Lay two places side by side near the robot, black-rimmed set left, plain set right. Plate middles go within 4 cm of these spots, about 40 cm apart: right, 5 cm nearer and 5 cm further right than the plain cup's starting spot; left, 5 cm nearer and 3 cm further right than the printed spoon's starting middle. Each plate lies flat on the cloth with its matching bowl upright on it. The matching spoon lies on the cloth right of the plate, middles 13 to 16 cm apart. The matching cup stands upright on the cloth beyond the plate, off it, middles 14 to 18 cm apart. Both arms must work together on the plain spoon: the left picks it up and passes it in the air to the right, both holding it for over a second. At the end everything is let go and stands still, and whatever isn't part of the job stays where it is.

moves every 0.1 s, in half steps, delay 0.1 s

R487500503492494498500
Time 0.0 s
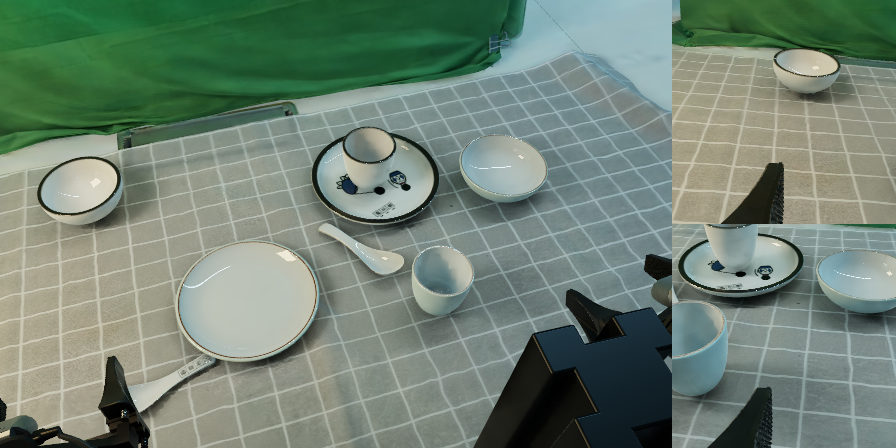C550 R575629338463536586592498540099 L439622306476521595596488527100

R474498505485486496500
R450496509477476494500
R432486515475470491500
R414490520476466489500
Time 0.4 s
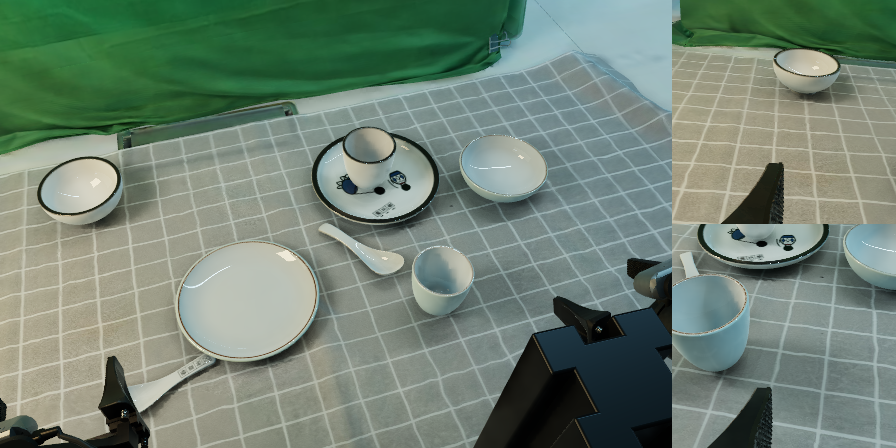C550 R570632338458548577588500548099 L439622306476521595596488527100

R401496523475464485500
R389506526480464482500
R383514527482466481500
R398516524488472484500
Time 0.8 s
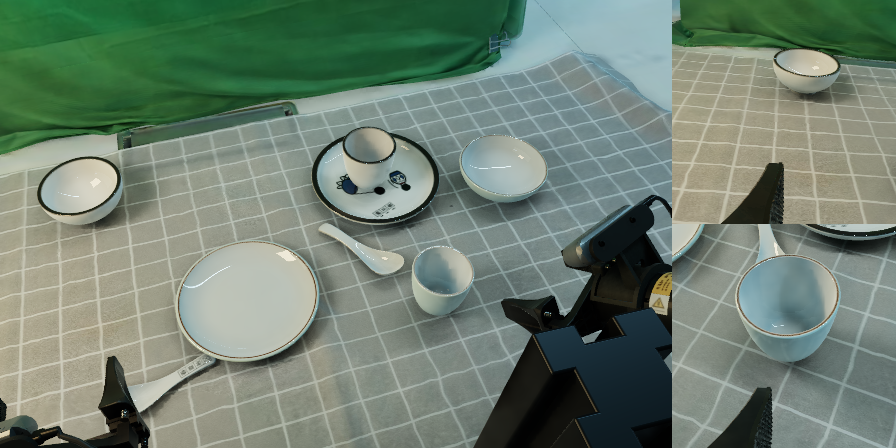C550 R555633340449565557575502566099 L439622306476521595596488527100

R415516523493478488500
R448508515498486493500
R472500511503492497500
R486494507
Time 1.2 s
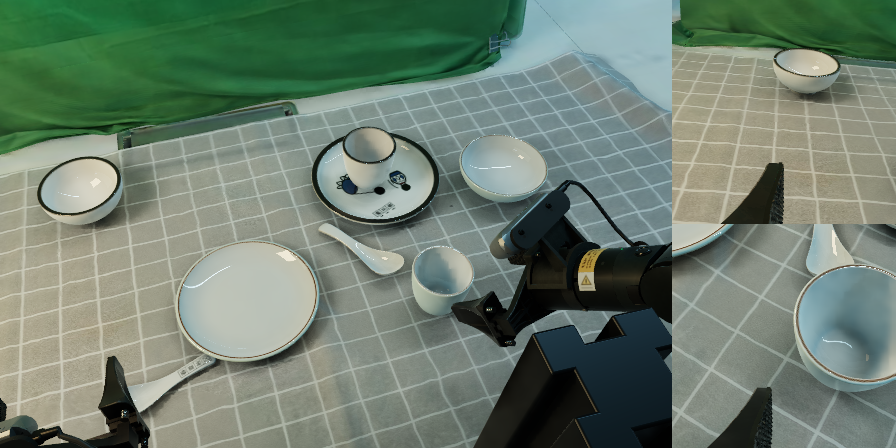C550 R543638342449573546568501574099 L439622306476521595596488527100

R490492508
R492492508
R492490508
R492492506
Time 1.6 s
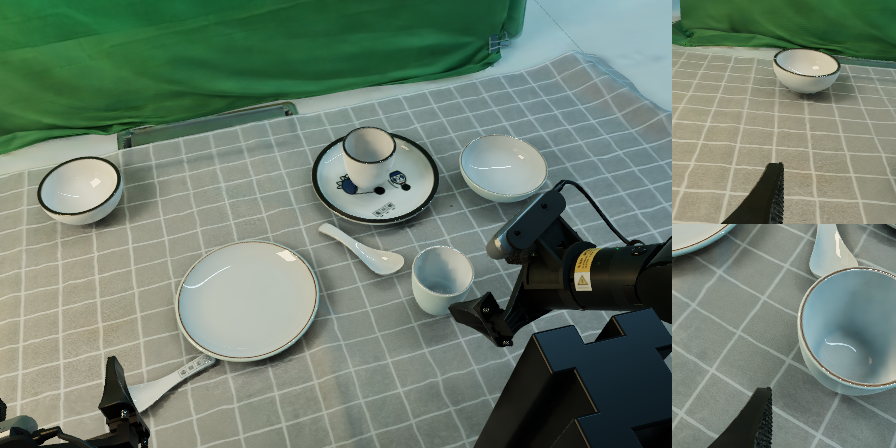C550 R543637342449572546567500574099 L439622306476521595596488527100

R495496505
hold
hold
hold
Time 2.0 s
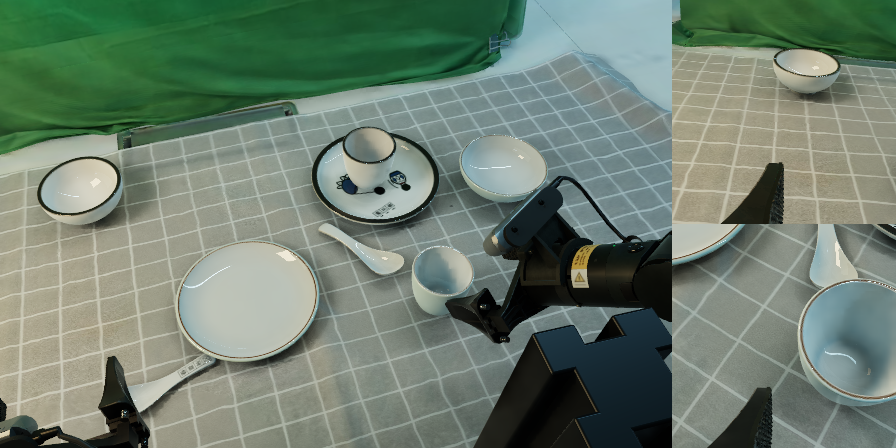C550 R542637343448572547567500574099 L439622306476521595596488527100

hold
R489516510
R478532521
R467544530
R462548533
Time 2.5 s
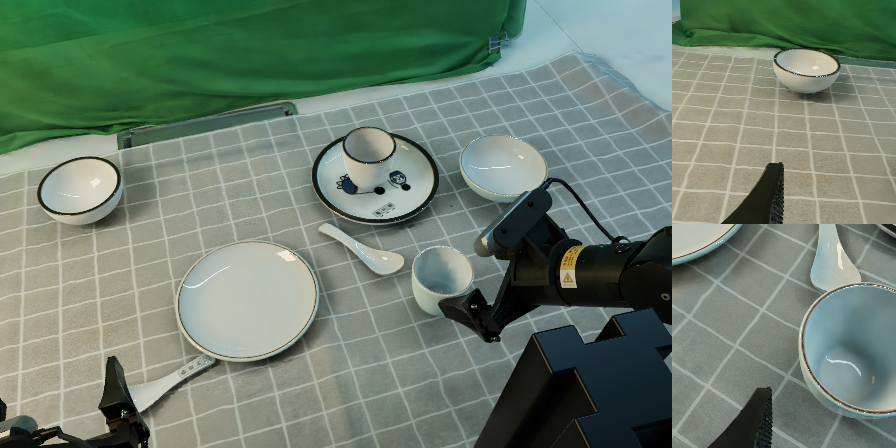C550 R540640345449572547567499574099 L439622306476521595596488527100

R464542532
R467536529
R475528522
R481522518
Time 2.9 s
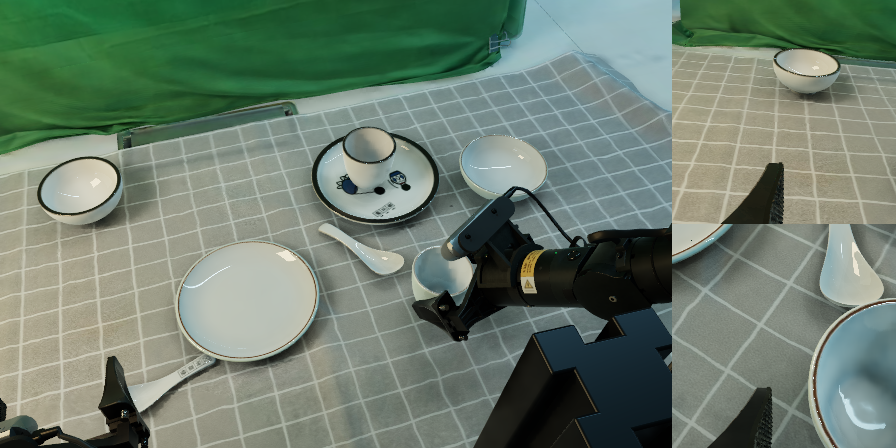C550 R534648350449572546567500575099 L439622306476521595596488527100

R489512511
R496506507
hold
hold
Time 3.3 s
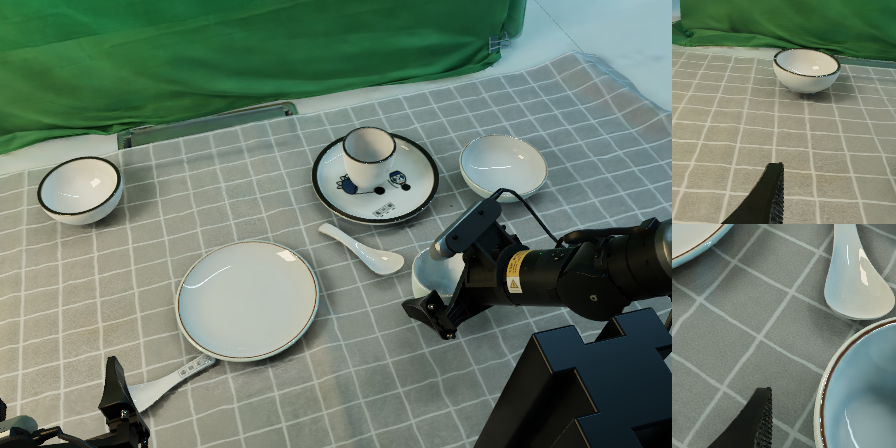C550 R532650351448572546566500575099 L439622306476521595596488527100

hold
hold
R502500501499502502460
R502500501500502500460
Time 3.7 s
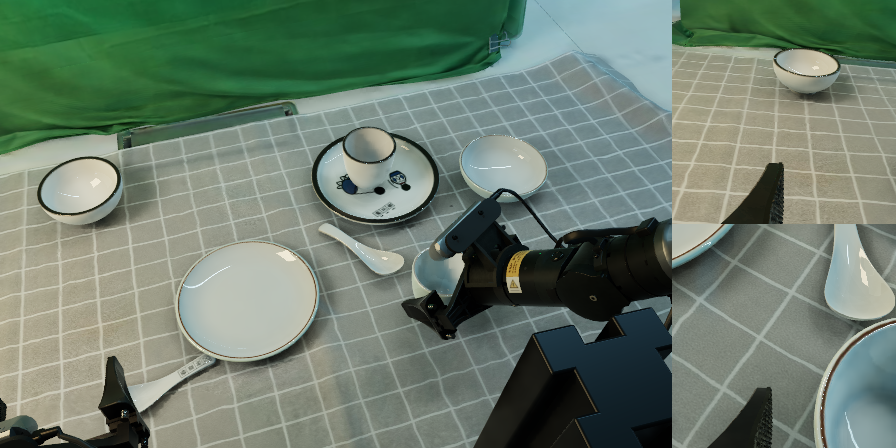C550 R532650351448572546566500575092 L439622306476521595596488527100

R502500501500502500460
R502502499498500499460
R502476499500500500460
R502450499500502500460
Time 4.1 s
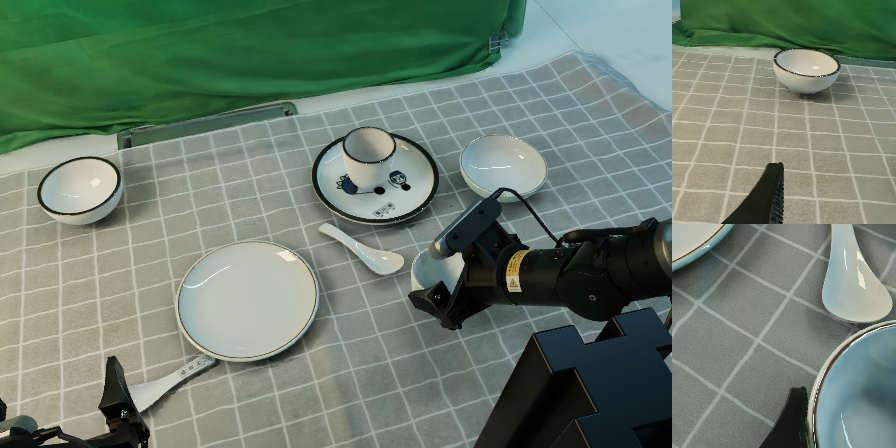C550 R532650352448571547567500574072 L439622306476521595596488527100

R502430501
R500420500
R501444498
R501470498
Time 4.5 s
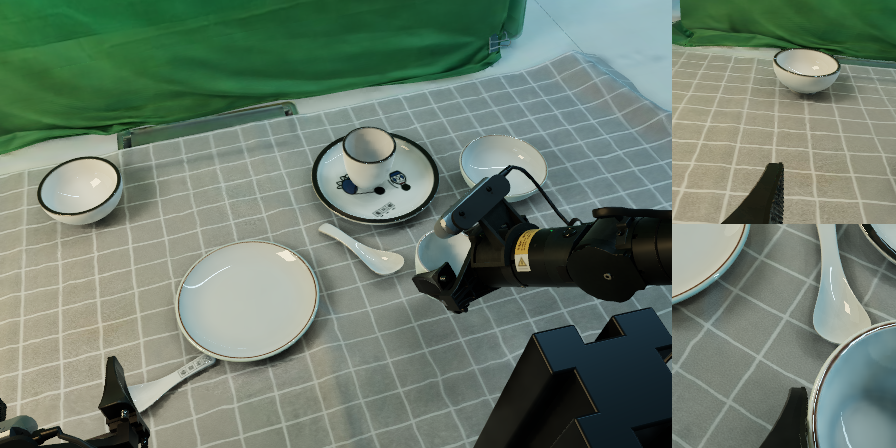C550 R532641352449572547568500574072 L439622306476521595596488527100

R501488498
R498490499
R498488499
R498488499
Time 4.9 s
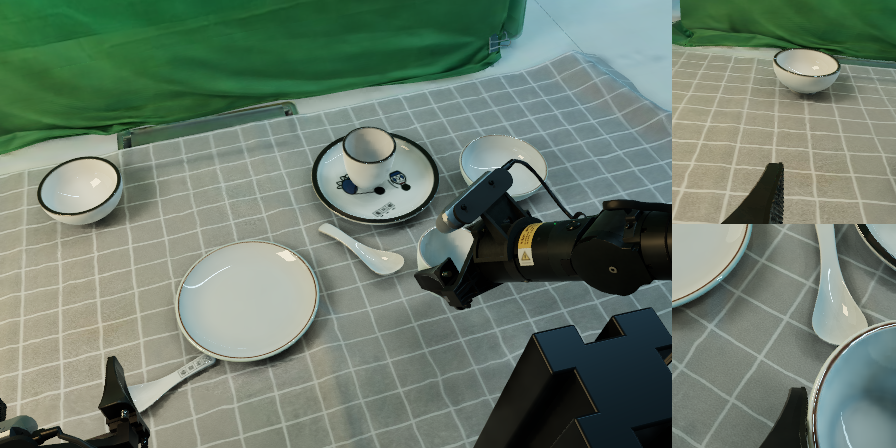C550 R532639352449572547568500574072 L439622306476521595596488527100

R498490501
R498494501
hold
hold
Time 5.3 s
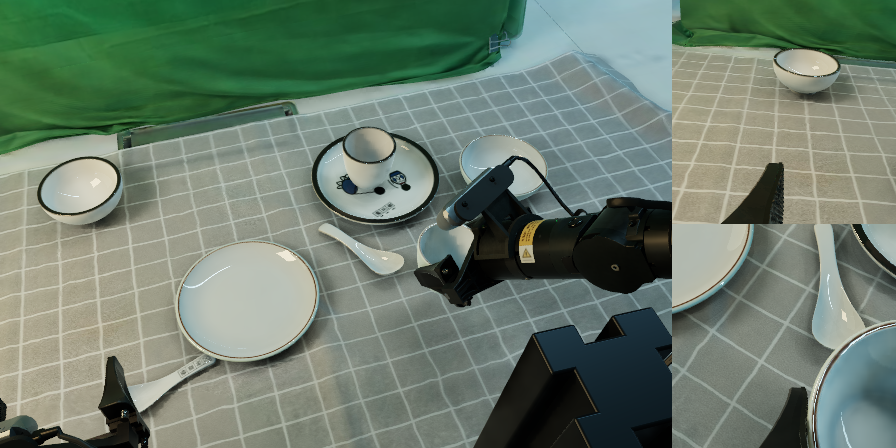C550 R532638352449572547567500574072 L439622306476521595596488527100

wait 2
R509494529500508500490
R517488559500518500490
R531492601500530500490
R540502627498536499490
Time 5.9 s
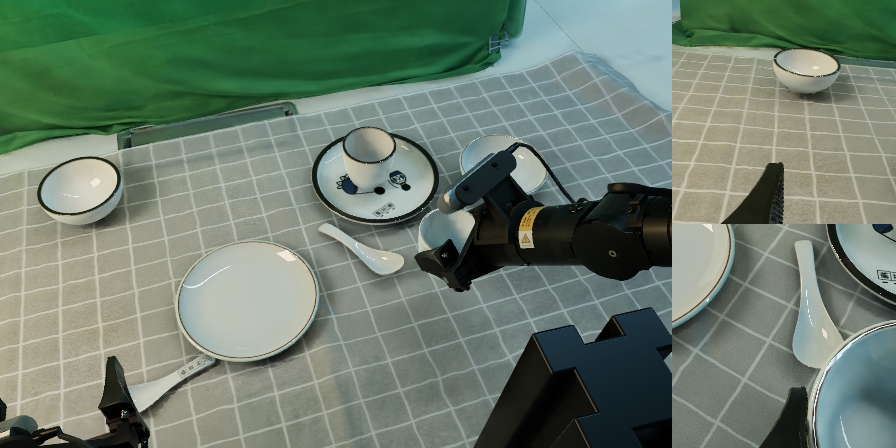C550 R533636358451571551571499570072 L439622306476521595596488527100

R540528621497534497490
R535548602496528499490
R522564564498516499490
R512564540499510502490
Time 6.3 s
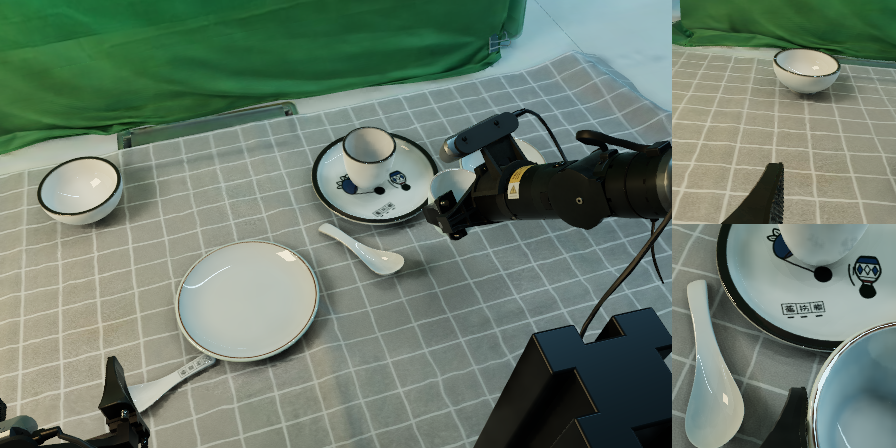C550 R538639374461572557582499557072 L439622306476521595596488527100

R505552520
R506546510
R506532502
R506520502
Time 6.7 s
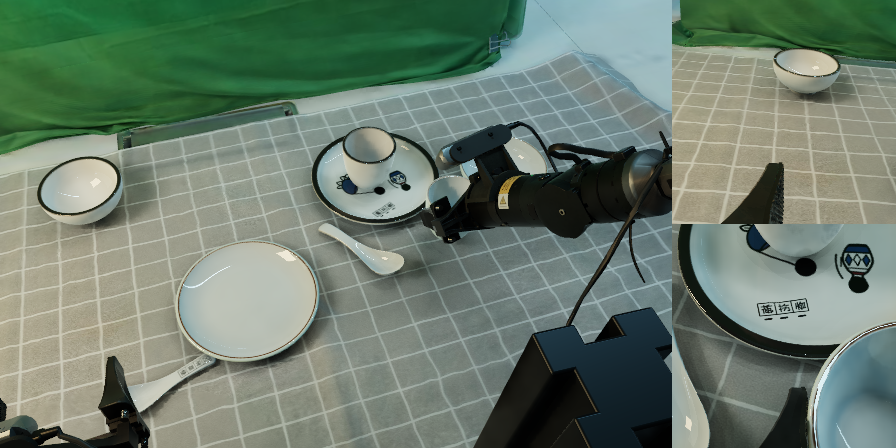C550 R539647379462572558584500554072 L439622306476521595596488527100

R506512500
R506512500
R506512500
R506512500
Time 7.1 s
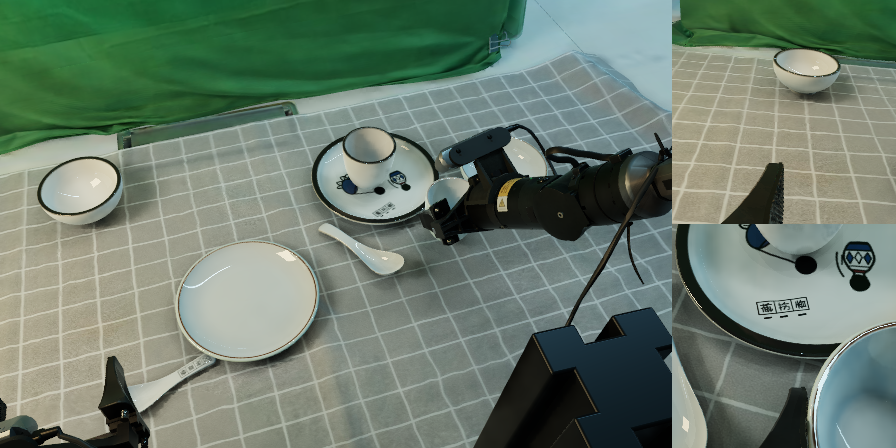C550 R539648379462572559584500554072 L439622306476521595596488527100

R506510500
R504506499
hold
hold
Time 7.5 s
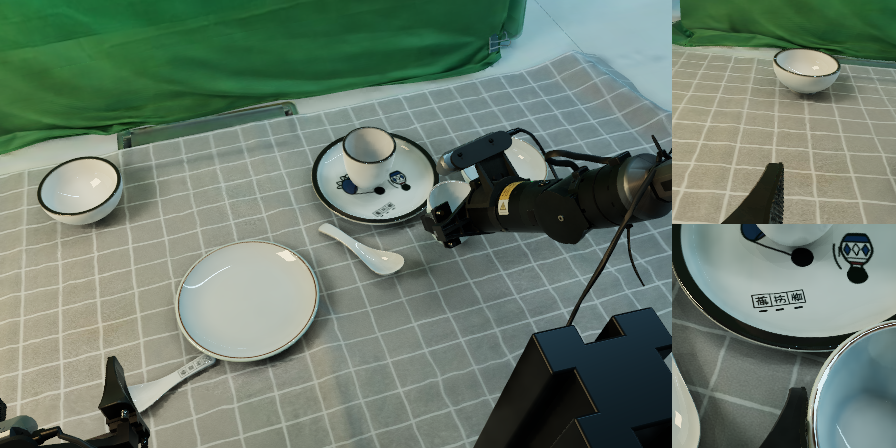C550 R540649379463572559584500554072 L439622306476521595596488527100

hold
R500500500500498500526 L521498516486516507465
R500500500500498500526 L542498530469534514465
R500500500500500500521 L571494552453556529481
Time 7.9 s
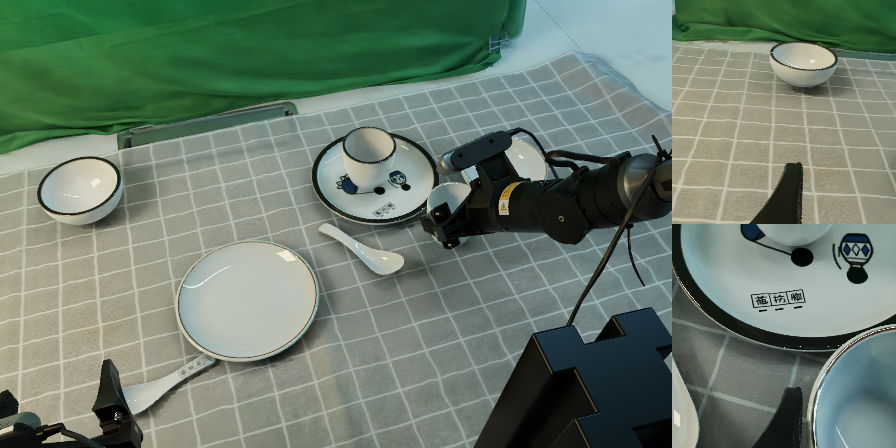C550 R540649379462572559584500554084 L441623307480526594597490523076

L592492566444572539500
R512480480 L606498576443584551500
R523460463 L614506578448588556500
R538438444 L619518582455592560500
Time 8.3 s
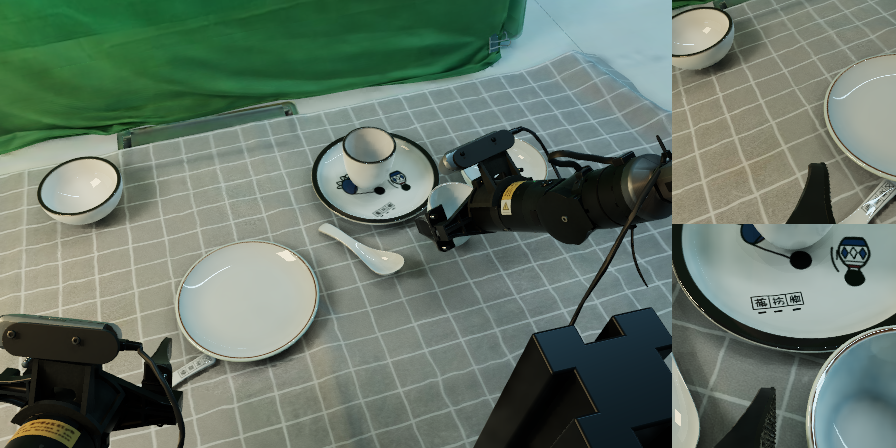C550 R540648379462571559584500554096 L453621316505550586599509489066

R547426432 L621524582459594561500
R564414422495504497500 L623530583464598563500
R580408418491508495500 L625532581468600564500
R579424424489508495460 L625536581475602562500
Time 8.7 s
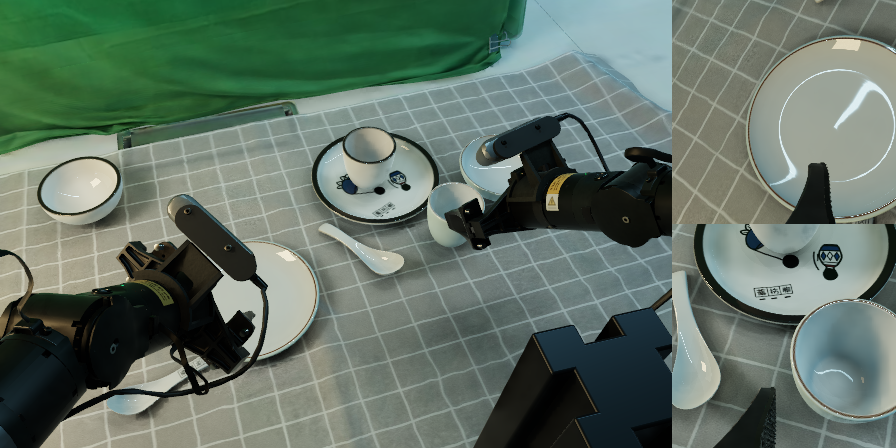C550 R547635370463570561585499553096 L473624331524575562571530437066

R573444430487508494460 L623540581478604560500
R545472456491506495463 L623546581482606557500
R521486477495502497482 L622552578483608555500
R506492491498500499494 L618558575488608553500
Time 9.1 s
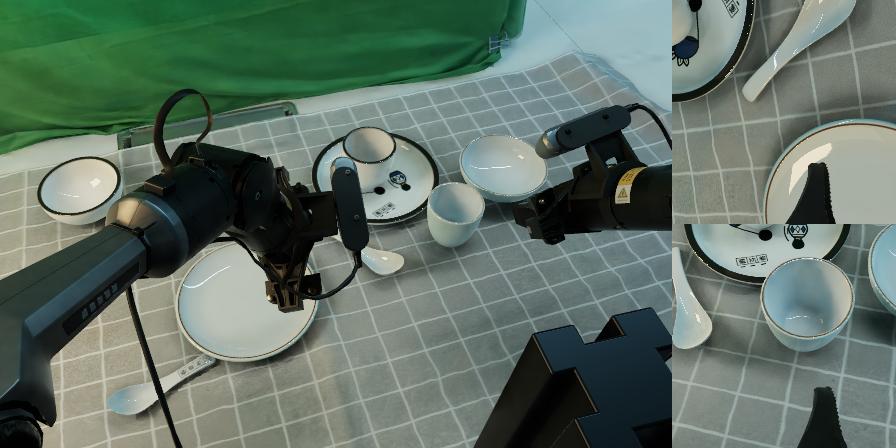C550 R559624359467574559587500549049 L497631348523591533503534406066

R503494497 L615562572491606549500
R501494498 L587552553492584537500
R501494498 L562542533491564527500
R501496498 L530524512491536516500
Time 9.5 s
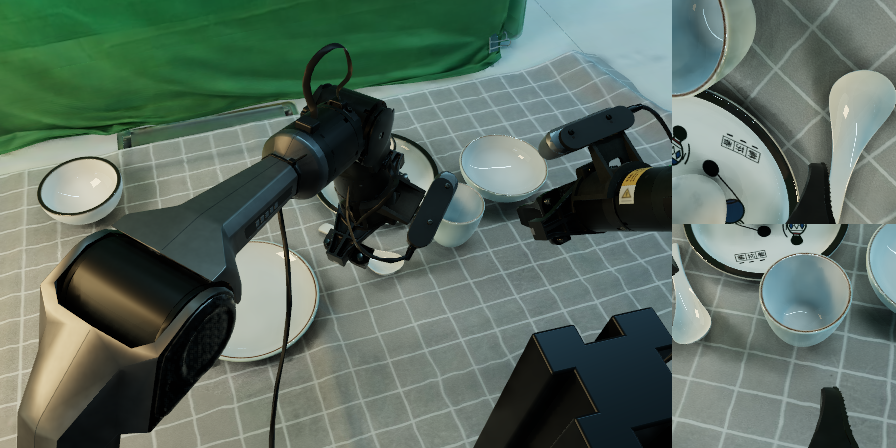C550 R559624359468574559587499548046 L514640360515597520451525417066

L512512501494518509500
L503506495497506505500
L502504494
L503504495
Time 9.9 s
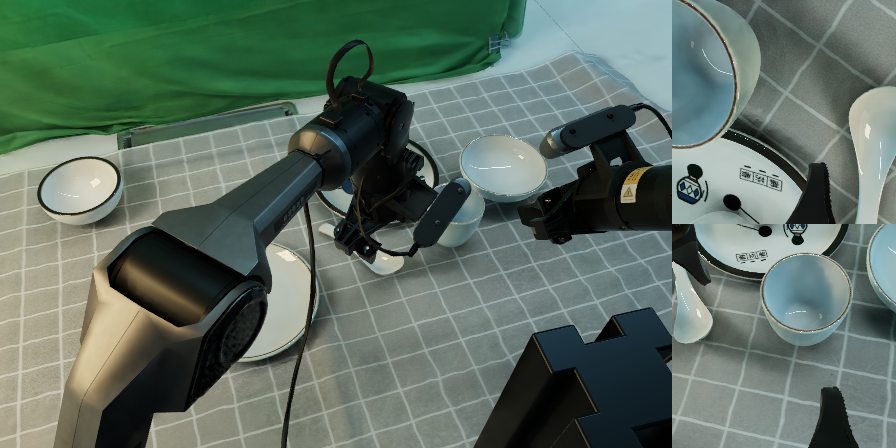C550 R559623359467574559587500549046 L517642363513598516438520424066

L504504493
L503504495
L501504496
hold
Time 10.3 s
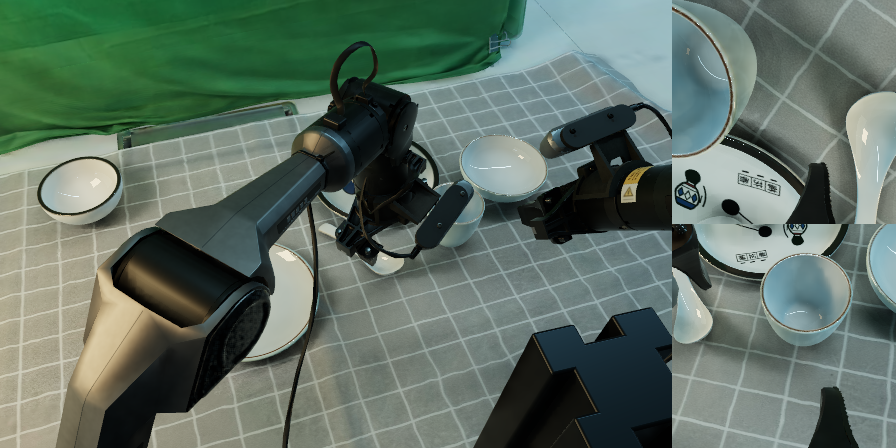C550 R559623359467574559587500549046 L518643363512598515437519425066

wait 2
L501522498498500501500
L502544499495500503500
L504560501495500503500
L504570501495500503500
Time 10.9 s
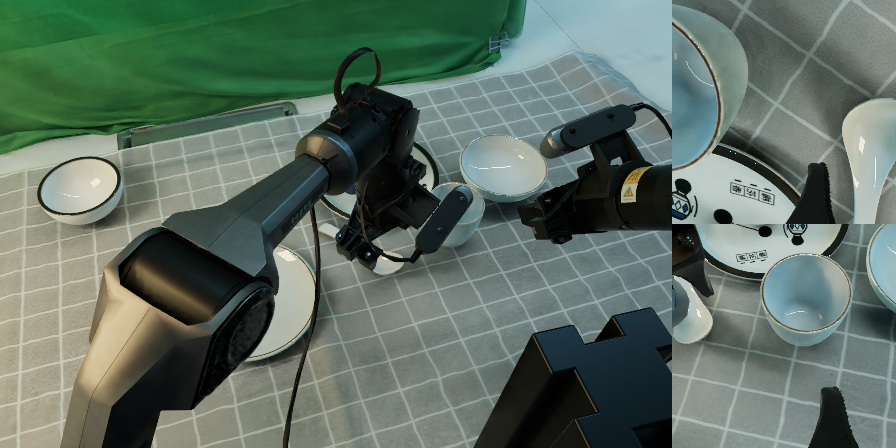C550 R559623359467574559587500549046 L518646362511599513437517424066

L505562505
L507554506
L505542505498500499500
L503536503
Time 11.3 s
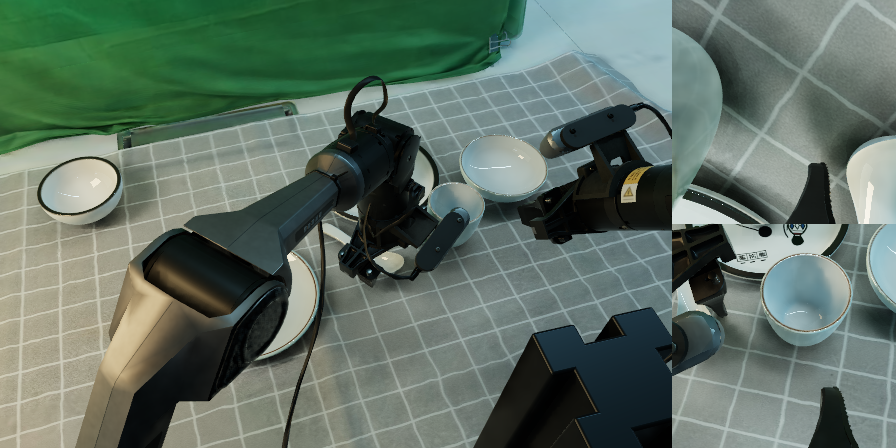C550 R559623359467574559587500549046 L518656363509599511437514424066

L502522501
L503510503
L502506501
L502504501
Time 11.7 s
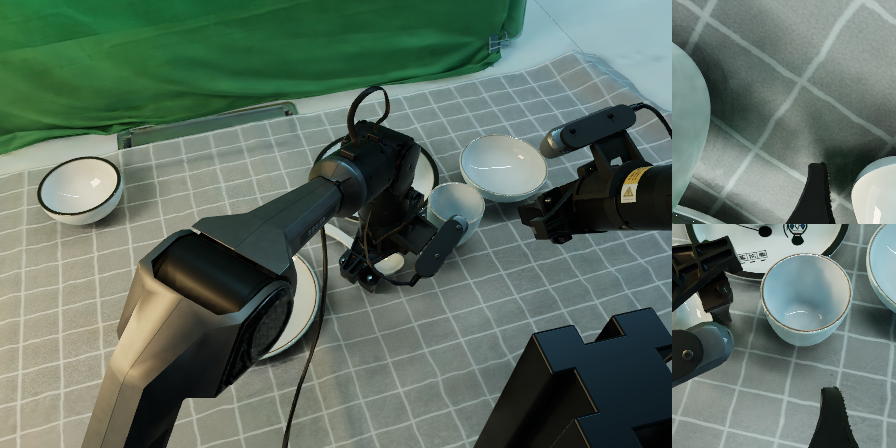C550 R559623359467574559587500549046 L518659363509599510436514424066

L502504501
L502504501
L500504500500500500460
L501504498500498500460
L501504498500498500460
L501502498500500500462
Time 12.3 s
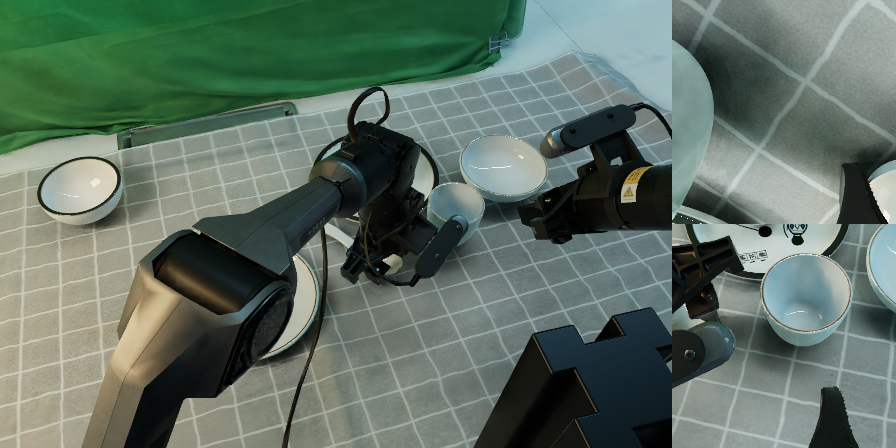C550 R559623359467574559587500549046 L519659363509599511437514424039

L501478498501500498462
L499452498502500499462
L499430498
L501410498505500497490
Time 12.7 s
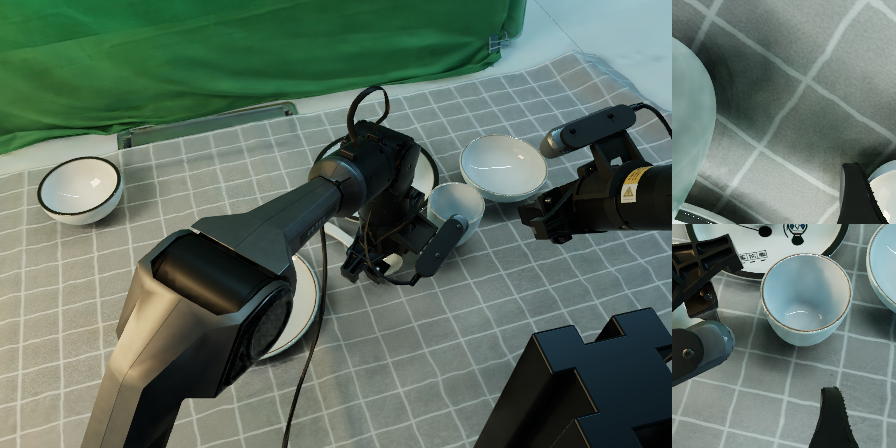C550 R559623359467574559587500549046 L519658363509599511437514424039

L501424502505500497490
L503448503
L501468502
L501474502
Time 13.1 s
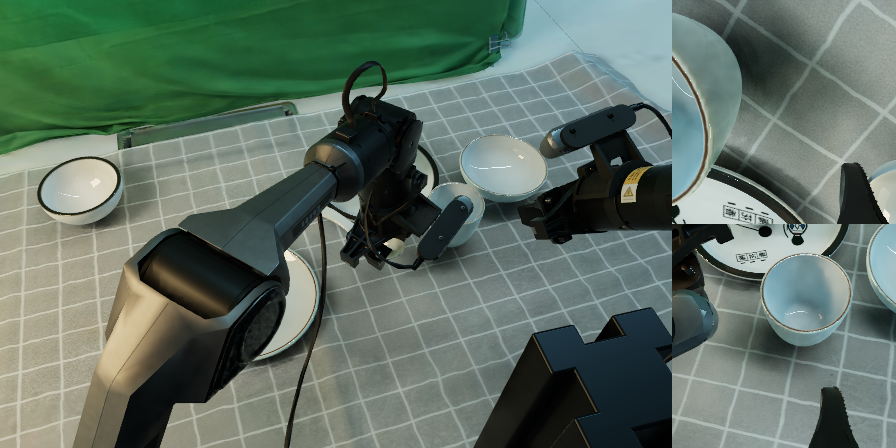C550 R559623359467574559587500549046 L519650363510599512437515424039

L501476502
L501476502
L501478502
L501484502
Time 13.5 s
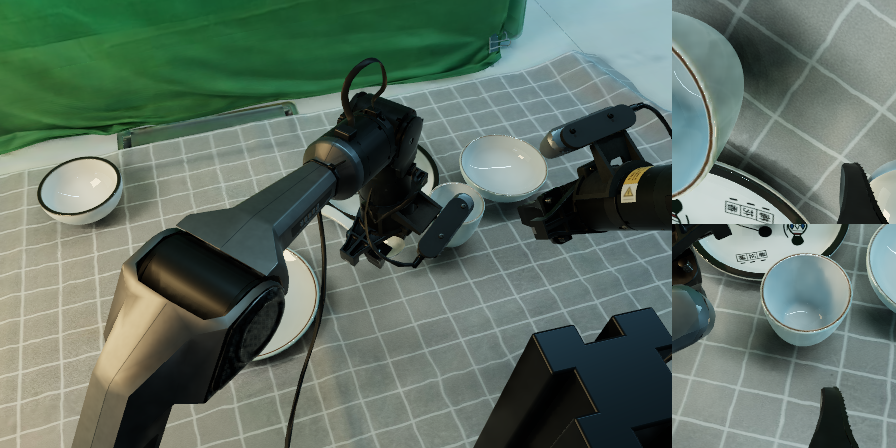C550 R559623359467574559587500549046 L519649363510599512437515424039

L501492502
hold
hold
hold
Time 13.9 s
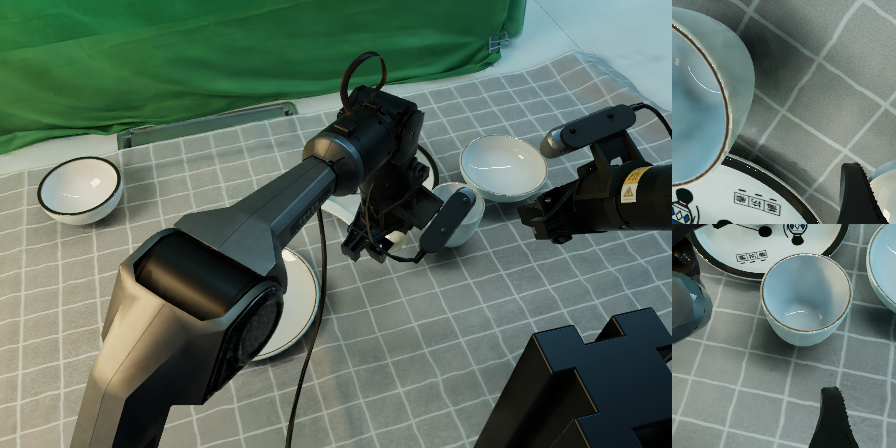C550 R559623359467574559587500549046 L519647363511599513437517424039

hold
L498498499499484498490
L496496501498468493490
L493492502497450489490
L491490502497438489490
L491490504495428486490
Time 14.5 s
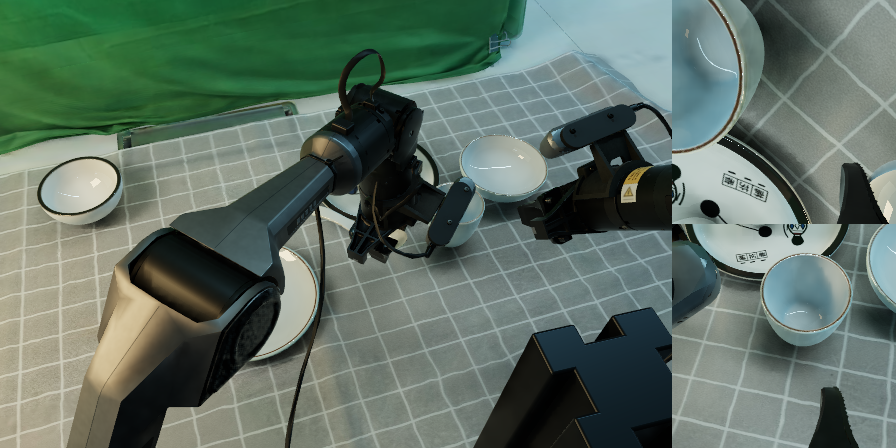C550 R559623359467574559587500549046 L519646363511598514452517414039

L490492506496422484490
L487492509496422482490
L487492509496422482490
L485490510495422482490
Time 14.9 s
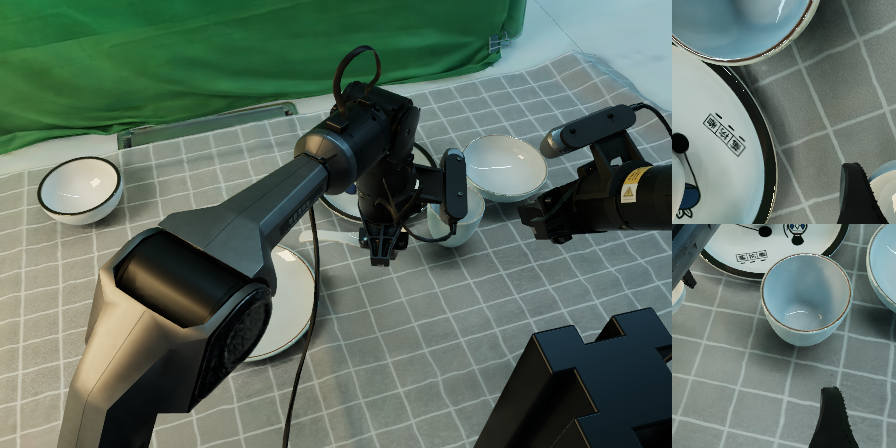C550 R559623359467574559587500549046 L519643363513598516493517402039

L485490510495420482490
L485490510495420482490
L485492510495420482490
L484492512495422480490
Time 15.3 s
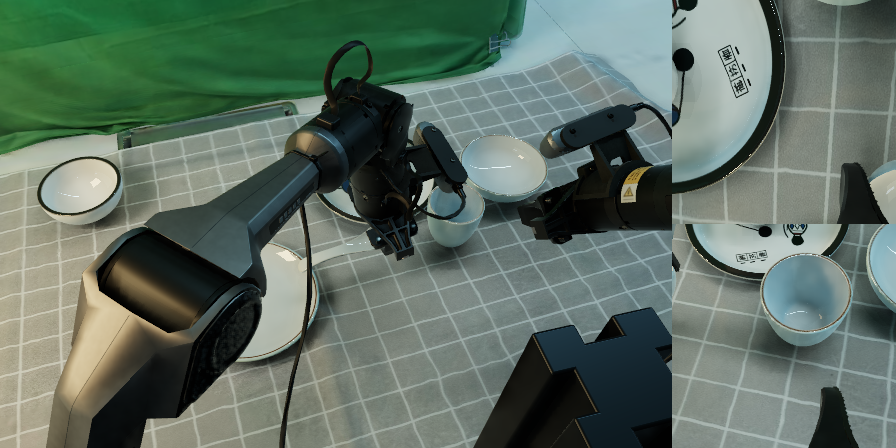C550 R559623359467574559587500549046 L518641363514597518538512408039

L484492512495422480490
L484490512496422478490
L485490510496422478490
L484490512494422478490
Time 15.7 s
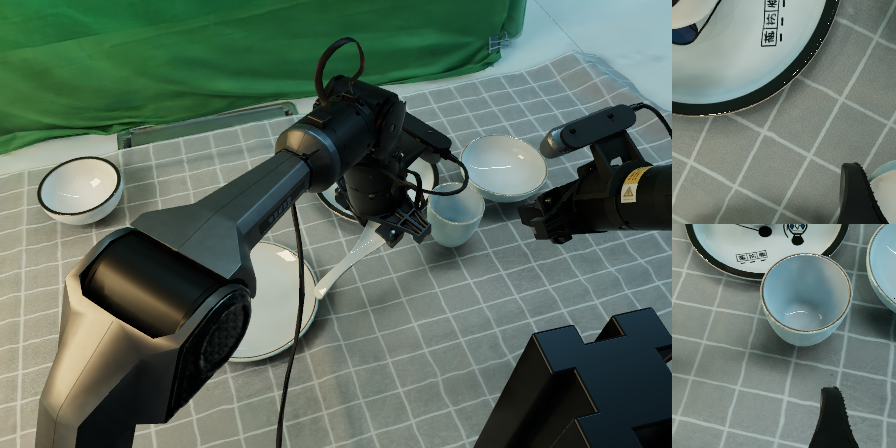C550 R559623359467574559587500549046 L516639364515597521574503433039

L484490512494422478490
L484492512494422478490
L485492510494422476490
R482492499503484488500 L486490513494424476490
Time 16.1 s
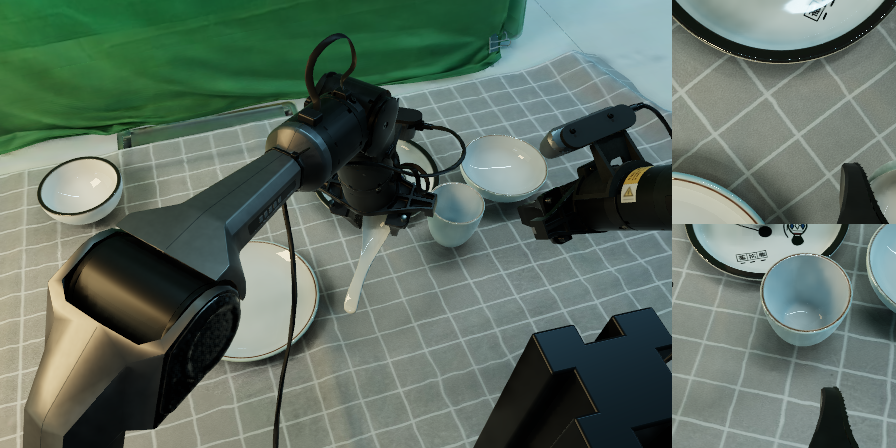C550 R559623359467574559587500549046 L515637364516596524595491471039

R461484498506468477500 L486490513494424476490
R433478494511444458500 L484490512494424476490
R415482492516426442500 L484492512493424473490
R405488491523418432500 L484492512493424473490
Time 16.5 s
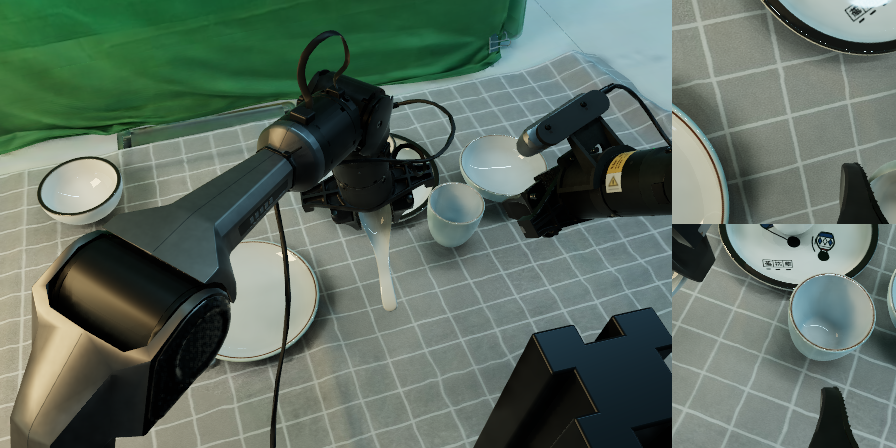C550 R552619359465575556575487564046 L514635365518595527597478513039

R403494492527416429500 L484492512493424473490
R419500495527430439500 L485490510493424471490
R433504494524444449500 L485490510491424471490
R464508496513466466500 L484490512491426471490
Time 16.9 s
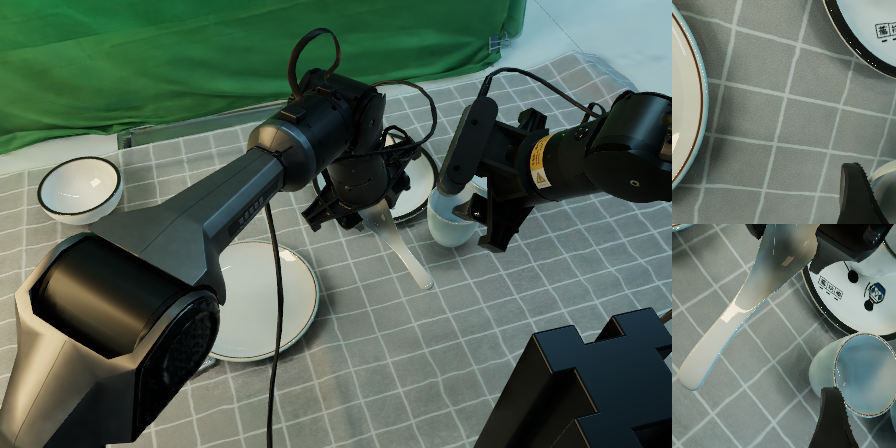C550 R536617358468579552531456585046 L513633365519593530578467553039

R486508498507484481500 L484492512491426471490
R498508499503494490500 L487494511491428471490
R498508499500498494500 L487494511491428471490
R500510500 L487494509493438473490
